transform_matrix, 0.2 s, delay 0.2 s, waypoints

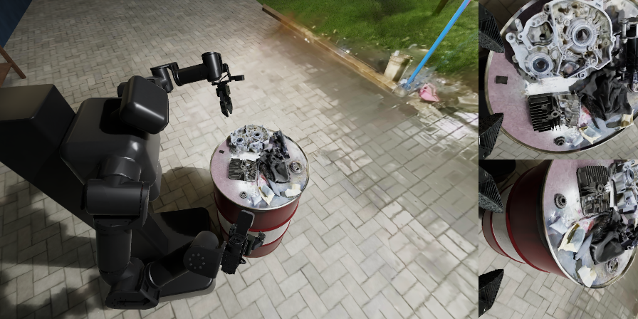R 367 -211 146, 37 57 -73, 86 -51 4, 73. L 357 421 203, 14 -52 -84, -34 -82 45, 76. Camera 266 -538 1028, 10 61 -78, 99 -15 0
right matrix: 0.353 0.860 0.370 0.367 0.644 -0.510 0.571 -0.211 0.679 0.037 -0.733 0.146; gripper: 0.073
left matrix: 0.929 -0.344 0.137 0.357 -0.228 -0.823 -0.521 0.421 0.292 0.453 -0.843 0.203; gripper: 0.076

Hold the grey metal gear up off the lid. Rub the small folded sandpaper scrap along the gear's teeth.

right matrix: 0.175 0.971 0.163 0.366 0.771 -0.238 0.591 -0.104 0.613 0.022 -0.790 0.113; gripper: 0.059
left matrix: 0.929 -0.366 0.055 0.313 -0.325 -0.878 -0.351 0.391 0.177 0.309 -0.935 0.149; gripper: 0.047
